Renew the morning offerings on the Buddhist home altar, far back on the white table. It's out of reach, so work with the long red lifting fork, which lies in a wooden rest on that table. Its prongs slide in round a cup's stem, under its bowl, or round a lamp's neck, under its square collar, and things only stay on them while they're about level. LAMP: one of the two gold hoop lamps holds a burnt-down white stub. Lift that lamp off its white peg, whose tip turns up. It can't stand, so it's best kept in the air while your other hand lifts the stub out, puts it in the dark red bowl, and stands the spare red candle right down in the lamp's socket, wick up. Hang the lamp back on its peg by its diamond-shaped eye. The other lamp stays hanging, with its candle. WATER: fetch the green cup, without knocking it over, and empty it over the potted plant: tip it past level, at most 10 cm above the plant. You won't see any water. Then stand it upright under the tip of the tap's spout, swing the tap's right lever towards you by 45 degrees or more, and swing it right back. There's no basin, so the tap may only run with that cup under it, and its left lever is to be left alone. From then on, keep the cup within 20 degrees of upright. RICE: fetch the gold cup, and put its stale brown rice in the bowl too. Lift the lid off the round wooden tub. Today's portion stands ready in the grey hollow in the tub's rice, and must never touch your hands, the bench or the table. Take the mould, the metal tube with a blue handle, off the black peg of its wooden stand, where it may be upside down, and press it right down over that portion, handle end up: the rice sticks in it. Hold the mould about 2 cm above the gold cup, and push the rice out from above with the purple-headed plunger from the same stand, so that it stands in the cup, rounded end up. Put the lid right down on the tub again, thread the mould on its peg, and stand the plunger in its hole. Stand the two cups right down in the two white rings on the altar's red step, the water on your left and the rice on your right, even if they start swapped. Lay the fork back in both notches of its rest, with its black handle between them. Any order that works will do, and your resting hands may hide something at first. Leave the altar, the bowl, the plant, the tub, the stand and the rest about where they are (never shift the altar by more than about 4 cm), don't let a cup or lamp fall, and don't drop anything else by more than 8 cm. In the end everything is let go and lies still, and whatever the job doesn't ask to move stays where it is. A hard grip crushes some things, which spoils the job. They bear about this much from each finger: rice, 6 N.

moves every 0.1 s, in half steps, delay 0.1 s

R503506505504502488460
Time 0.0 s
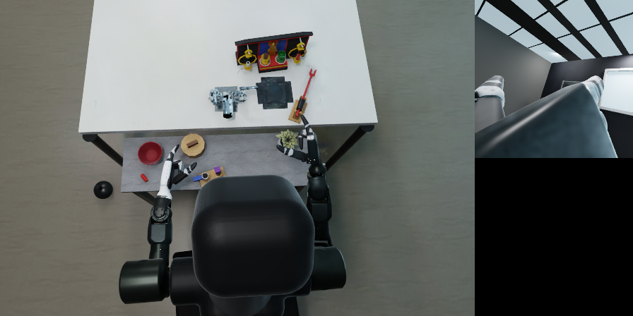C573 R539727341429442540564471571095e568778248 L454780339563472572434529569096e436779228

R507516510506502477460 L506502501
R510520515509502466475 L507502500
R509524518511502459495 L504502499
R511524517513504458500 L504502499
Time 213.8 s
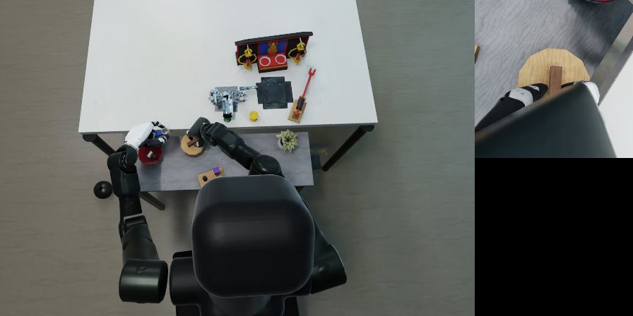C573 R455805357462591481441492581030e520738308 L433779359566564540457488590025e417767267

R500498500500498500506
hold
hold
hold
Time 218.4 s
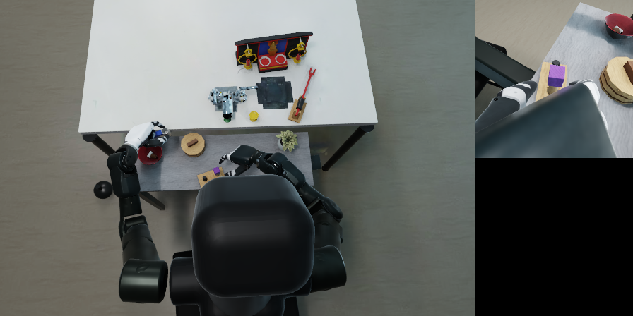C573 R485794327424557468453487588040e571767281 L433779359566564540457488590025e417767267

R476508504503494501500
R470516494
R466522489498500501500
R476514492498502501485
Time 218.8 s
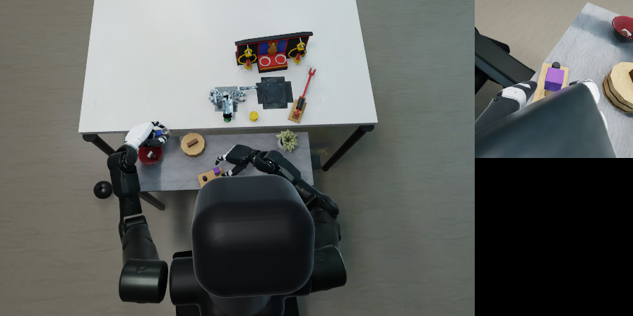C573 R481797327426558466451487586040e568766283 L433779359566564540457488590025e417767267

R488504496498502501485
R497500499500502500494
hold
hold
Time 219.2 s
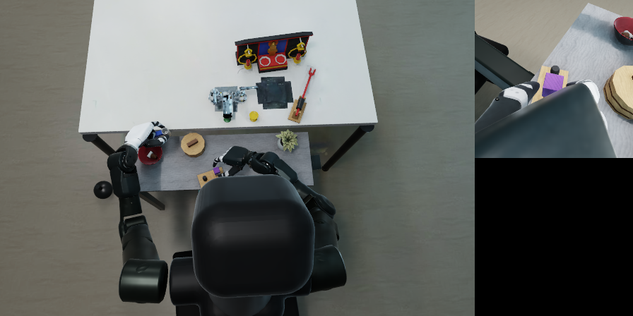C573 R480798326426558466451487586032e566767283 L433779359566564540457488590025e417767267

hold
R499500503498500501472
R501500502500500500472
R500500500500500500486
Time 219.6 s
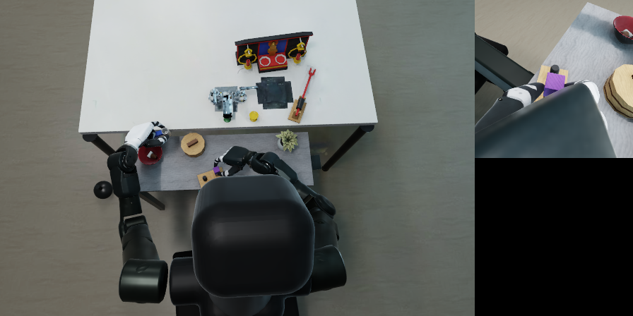C573 R480798326425558466451487586021e566767283 L433779359566564540457488590025e417767267

R500500500500500500486
R500500500500500500486
R501486502
R503472505
R502466503
R502466503
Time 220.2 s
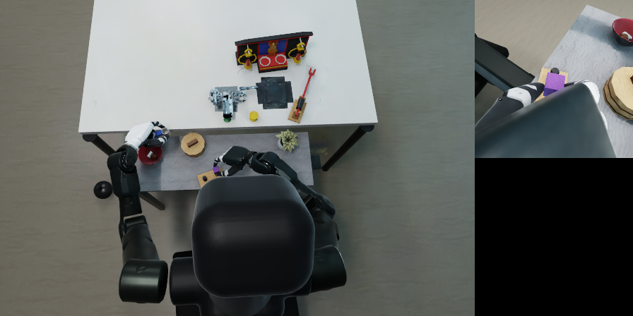C573 R479795326425557466451487587021e567766283 L433779359566564540457488590025e417767267

R502460503
R502454503
R502468503
R502486503
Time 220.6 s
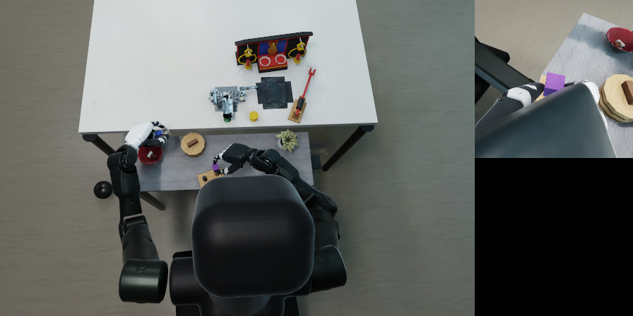C573 R479788326425557467451487586021e567765285 L433779359566564540457488590025e417767267

hold
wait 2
R520490509500502500490 L528492506498502501490
R535482518500504500490 L555484514498504501490
R533486517 L551484512
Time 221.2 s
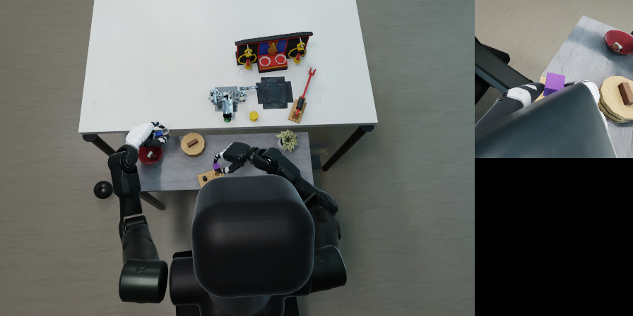C573 R482786328424557467452487587021e569764285 L436779359565566539457490590025e419767268

R535486518501506497490 L561476517503508498490
R538480518500506500490 L565480519502506499490
R546478523502506499490 L575476523500508500490
R536488515 L560480516502508499490
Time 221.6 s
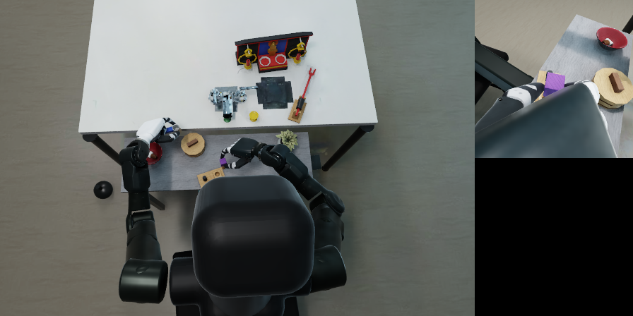C573 R489782331423557470456487589021e574762286 L447776363567565536461490591025e424767272

R535484518501504497490 L557482518502506499490
R540478521500506500490 L563488519500504500490
R550474529502508499490 L575484523500506500490
R536486519501506497490 L560486516502508499490
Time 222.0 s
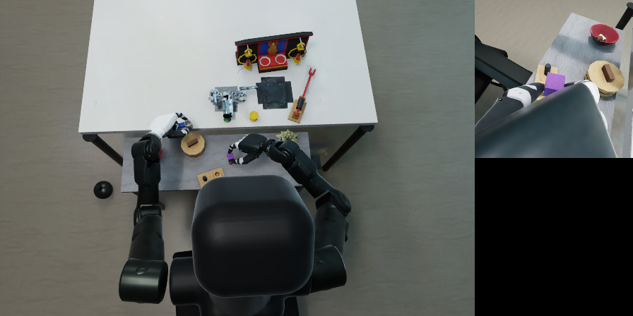C573 R495778335422557473459487590021e578760286 L459774366568565534464489593025e430766277

R535484520501506497490 L557486518502506499490
R540478524500508500490 L563490519500506500490e555492526
R547472532502508499490 L576486525502508499490e566488528
R536484522502506499490 L568484516502508496490
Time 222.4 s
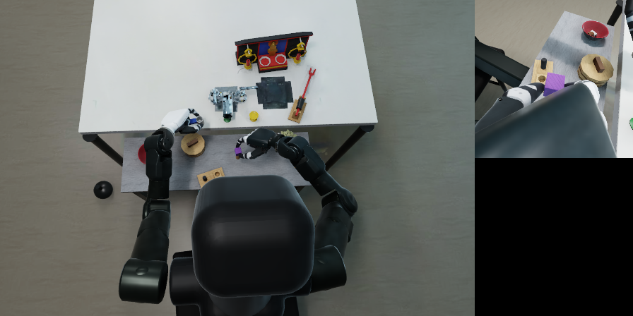C573 R502774339421557476463487592021e582758287 L470773369569565531467489594025e437765281

R533482524502508499490 L560488516502506499490
R536478529499508498490 L564492518500506500490
R543474536499510498490 L575490523502508499490
R530480528502508499490 L560488516502508499490
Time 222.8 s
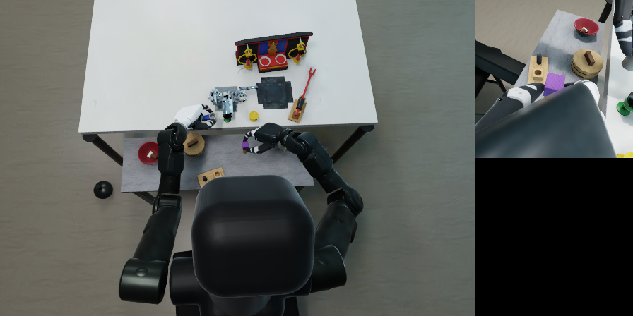C573 R508770344420557480467487594021e585755288 L481772373571565529471490595025e446763285

R527480527502508499490 L559490517502506499490e547484517
R531476532499510498490 L565494519501506502490e553480518
R535470542499512498490 L578492521502508499490
R525476531502510499490 L564490513502510499490
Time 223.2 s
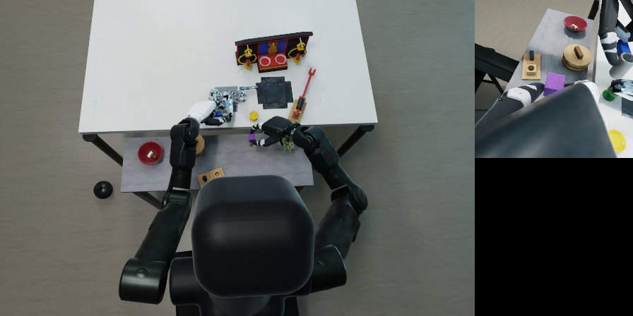C573 R514766350419557485473488596021e587752290 L493772376572565526474490596025e453759289

R522476531502510499490 L559494514503508501490
R524474537500512500490 L567498518503508501490
R527468545500512500490 L578500521500508500490
R518476531502508499490 L563496512500508500490
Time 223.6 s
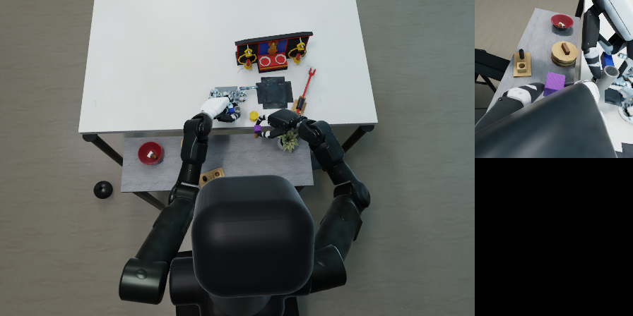C573 R518761356418557491481488597021e588748293 L504773379573564523477491597025e459756292

R515470541502512499490 L558496512503508501490
R516464554502518499490 L558502515503508501490
R512466547502514499490 L548504512500506500490
R497464550503514501490 L530516502
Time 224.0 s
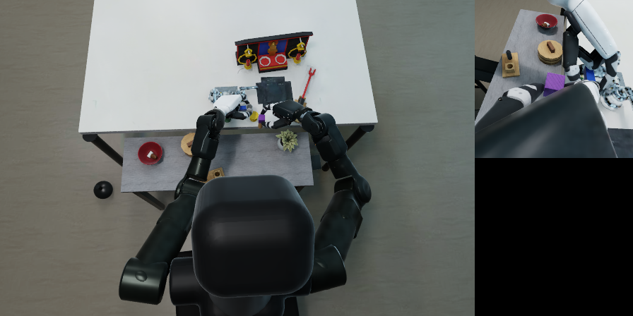C573 R521756364418557498489487599021e587745297 L513775381573565520481491598025e464752294

R486464559502518499490 L513530498
R483468547503514501490 L504532495
R466468539504510502490 L504516495
R464480536501510502490 L505506497
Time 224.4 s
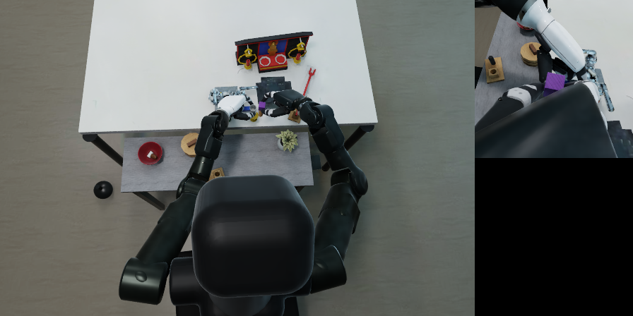C573 R520751373419558507500487599021e583742302 L514779382573565521481490598025e465751295

R461484532501508502490 L506500498
R473498520 L503498498
R483514511 L503496498e489498505
R492524505e473524496 L503498498e489498505
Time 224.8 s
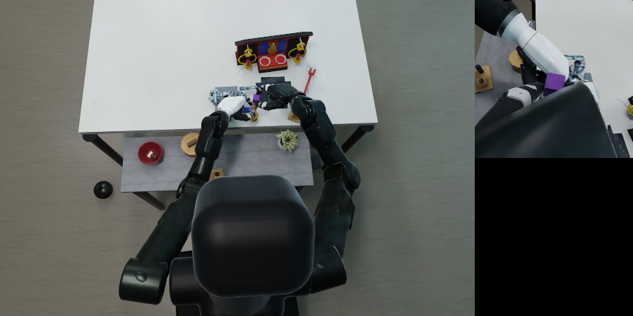C573 R515750377418557511504487599021e578741305 L516778381574564519483490598025e465751295

R494518502e473524496
R489522498 L497500502
R490524499
R498520504
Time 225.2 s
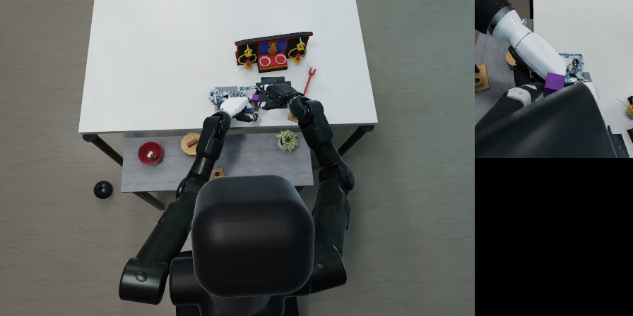C573 R515753378418557511504487599021e576743304 L517778381574564519484490598025e465751295

R502518506
R502518506
R501512504e484512498
R498508501e484512498
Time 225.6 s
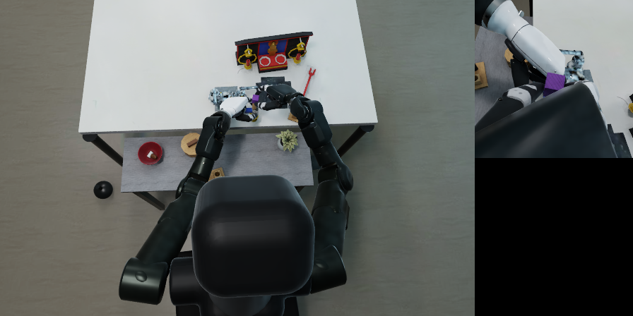C573 R516755380419557512505486599021e575744304 L517778381574564520483490598025e465751295

R492506495
R492508495
R498506497
R499506498
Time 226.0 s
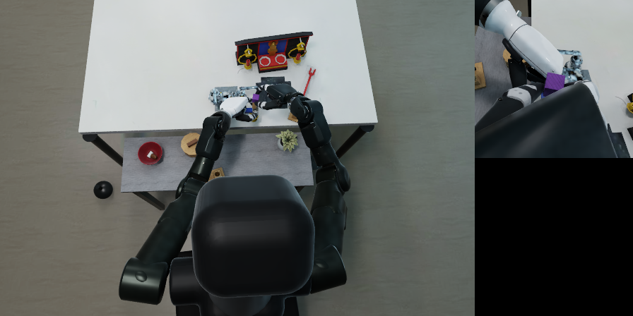C573 R515755380418556512505486599021e573745304 L517778381574564520483490598025e465751295

R499504498
hold
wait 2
R501494494 L496498505
R501490490499502498490 L494498509
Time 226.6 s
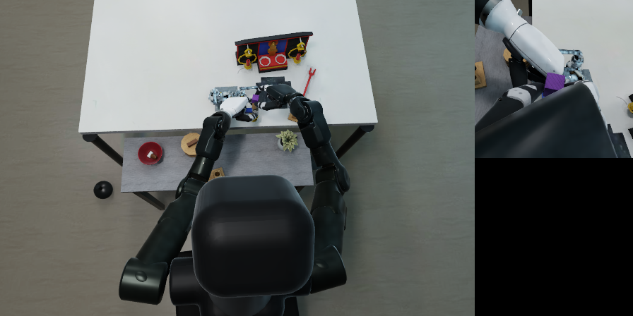C573 R515756379418557511504487599021e573745304 L517778381574564520483490598025e464751295

R502488492 L492498510
R502498499 L496498505
R502508506 L501494504
R501512509501500502490 L501494502
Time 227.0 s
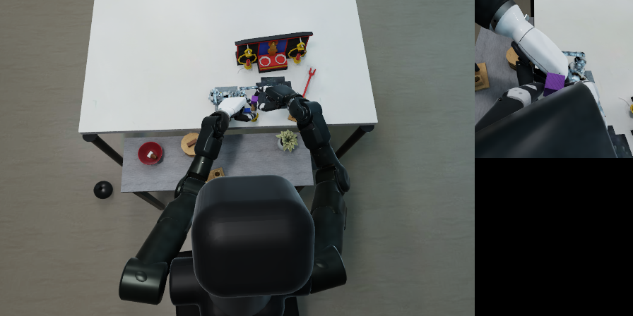C573 R515755378419557511504487599021e573746304 L515780382574565519482491598025e464751295

R502510506e486510497 L501496502
R501504504e487508499
R494504499
R494502499 L503496501
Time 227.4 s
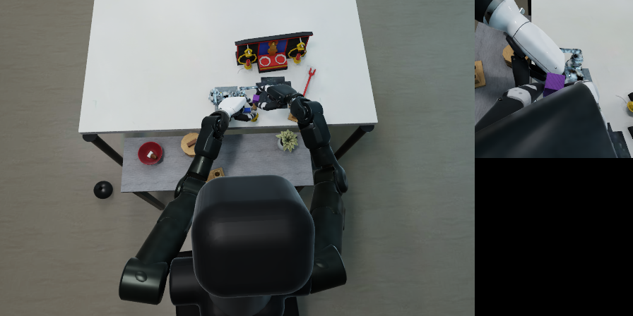C573 R515756380418557512505486599021e572747303 L515779382574565519483490598025e464751295

hold
hold
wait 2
R501502502 L503500501
R502506503 L506500501
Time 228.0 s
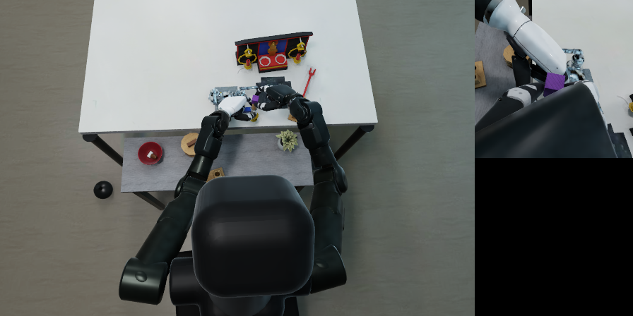C573 R515756380419557511504486599021e572747303 L515779382574565520483490598025e464750296

R502508503 L503500501
R502510506
R502510506
R502510506
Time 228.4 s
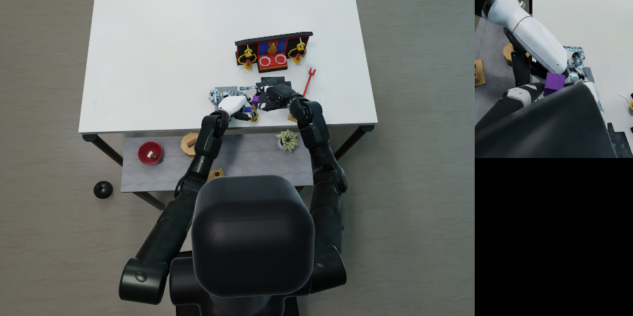C573 R515758380419557511504487599021e572747303 L515779382574565520483490598025e464750296

R502510503
R501514502
R500516500
R501516497
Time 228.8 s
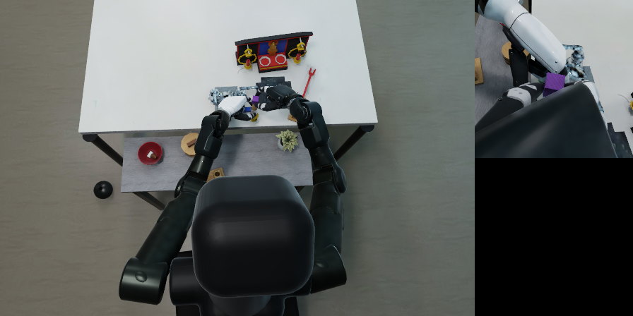C573 R515760381418557511504486599021e571748303 L515779382574565519483490598025e464750296

R501510497
R500506500e491508497
Re490506499
hold
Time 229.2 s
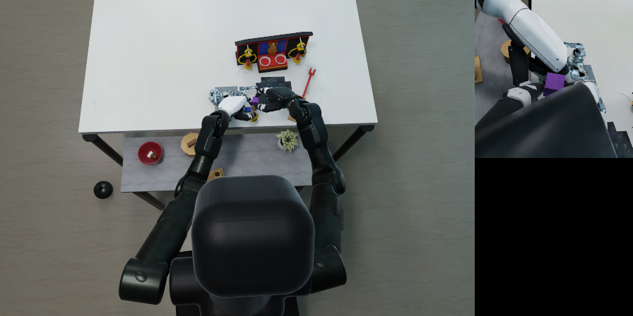C573 R515761381418557511504486599021e571749302 L515779382574565520483490598025e464750296

hold
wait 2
R502510499
R499520498499500498490
R499526498
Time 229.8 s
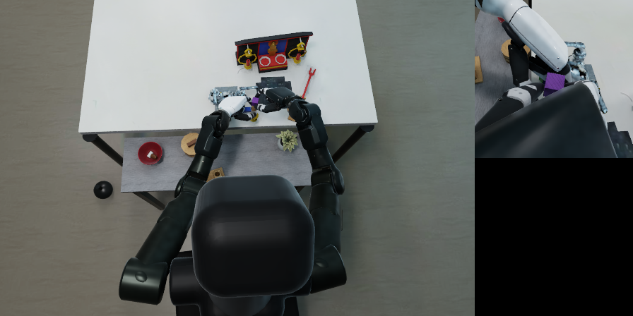C573 R515763380419557511504487599021e570749302 L515779382574565520483490598025e464750296

R499526498
R499526498
R499528498
R499520498
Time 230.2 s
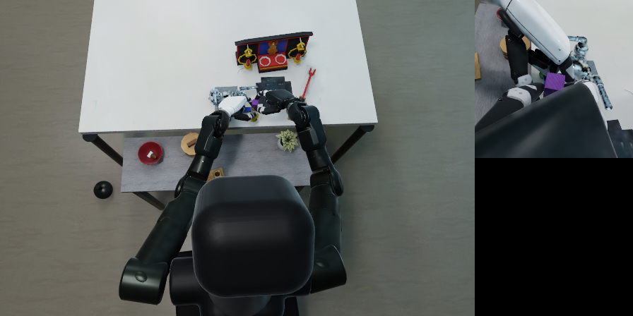C573 R515767381419557511504487599021e570750301 L515779382574565519483490598025e464750296

R499510498
R499504498 L500492500
L501484502
R499498498 L501474502
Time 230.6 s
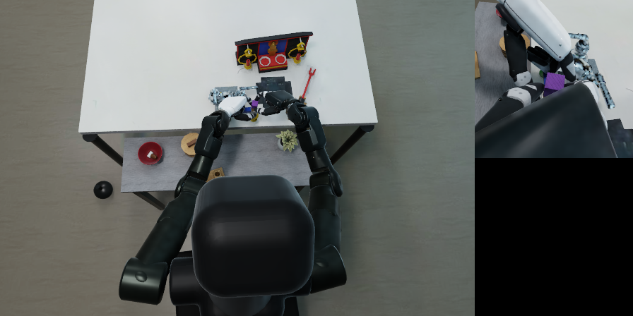C573 R515768380419557511504487599021e569751301 L515779382574565519483490598025e464750296

R502492499 L499466503
R503474501 L501460504
R504460502 L500458507503498501490
R505450504 L500468507
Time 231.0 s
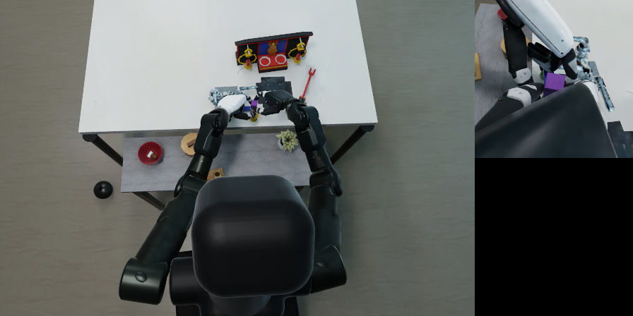C573 R515765380419557511504487599021e569750301 L515774381574565518483492598025e464750296

R505444504e498482516 L502480506
R501442502e498482516 L501494504
R494446502
R495450503 L494506502
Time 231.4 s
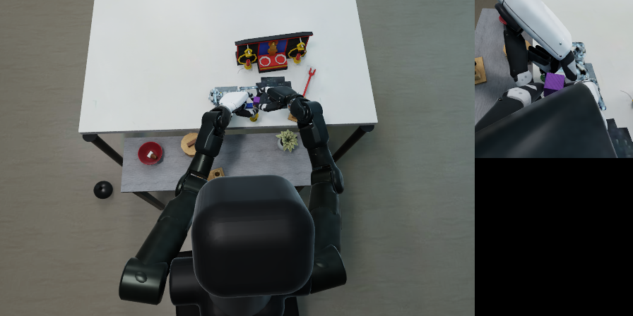C573 R515757380419558510504488599021e570748304 L516771382574564520483490598025e464749297

R498466504
R501472504
R501474502
R501472502
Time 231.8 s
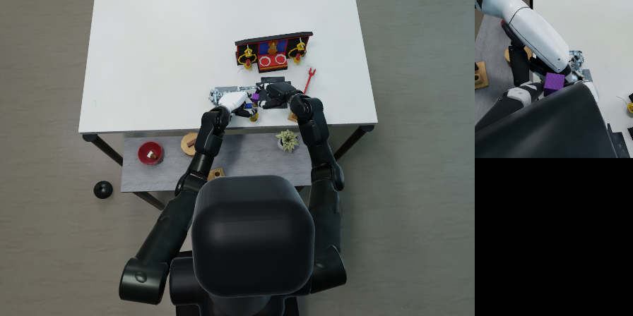C573 R515753380419558510504488599021e570745305 L516771382574565520483490598025e464749297

R501472502
R501472502
R501474502
R501478502
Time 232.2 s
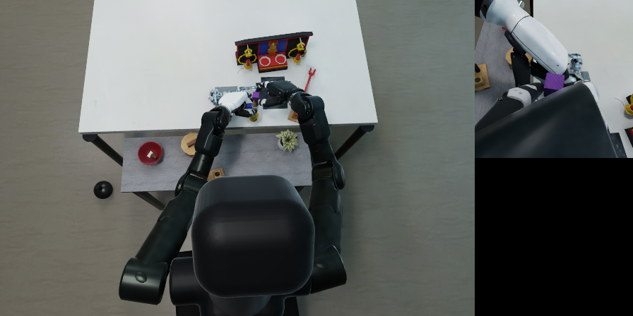C573 R515750380419558510504488599021e570744306 L516771382574565520482490598025e464749297

R501484502
R501488502
R501490502
R501490502
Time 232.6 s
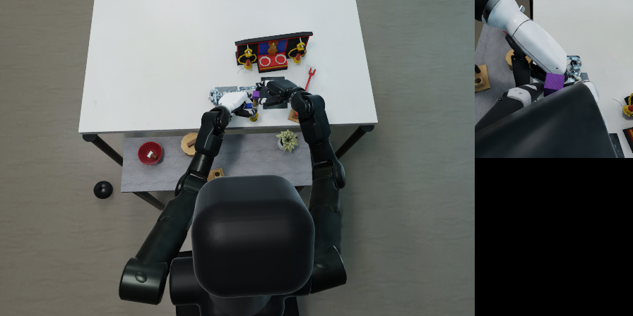C573 R515749380419558510504487599021e570744306 L516771382574565520482490598025e464749297

R501494502
hold
hold
hold
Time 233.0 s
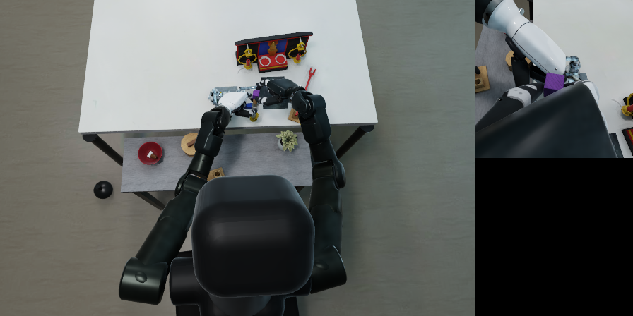C573 R515748380419558511504487599021e570743307 L516771382574565520482490598025e464750296

L480500477
L462502453
L465508461
L463524457497496499490
L458528446
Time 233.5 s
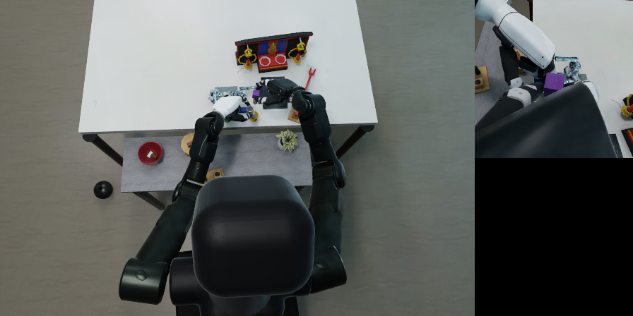C573 R515748380419557511504487599021e570743307 L510771376574564521481489598025e460756291

L455526439
L462530453e492538455
L462528453497498502490e495536453
L462524446
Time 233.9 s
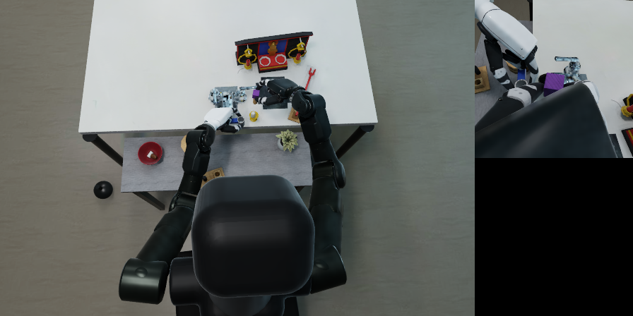C573 R515748380419557511504487599021e570743307 L501775367572566523479490597025e457764282

L461522437499498498490
L468524451
L464526452
L457524445
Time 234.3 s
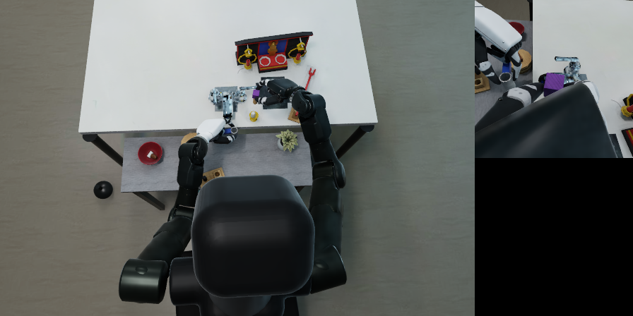C573 R515748380419557511504487599020e570743307 L496778357573564523478490597025e455770273

L450522437500500500490
L466522451
L466524451
L461522444500500500490
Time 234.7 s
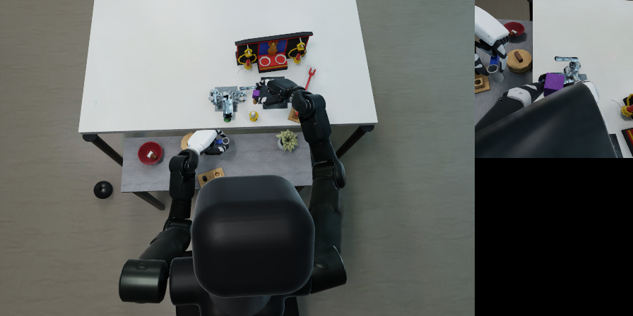C573 R515748380419557511504487599020e570743307 L489781348573564524478490597025e450774264

L452520438
L464522452
L464520452496498501490
L460518442
